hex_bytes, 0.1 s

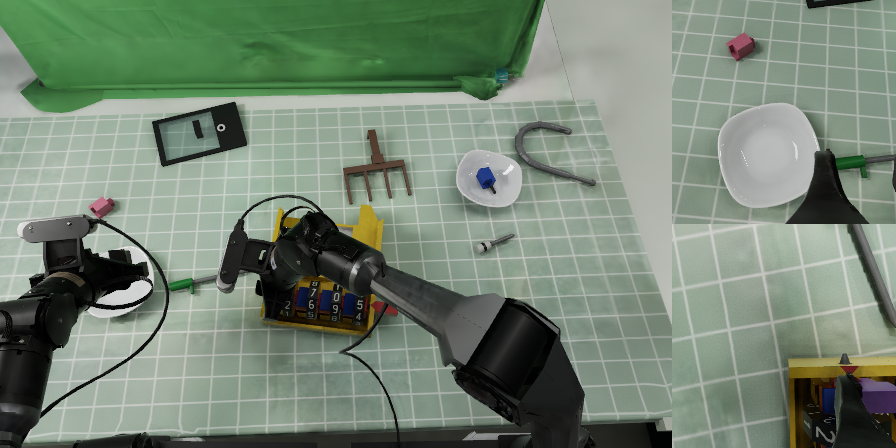R -109 761 260, -35 93 7, 14 -2 99, 26. L -327 664 266, -7 77 64, 99 0 12, 38. Camera 860, 0 90 44, 100 0 0

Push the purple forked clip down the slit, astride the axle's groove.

800800800800800800FFF8008008008008008009B0
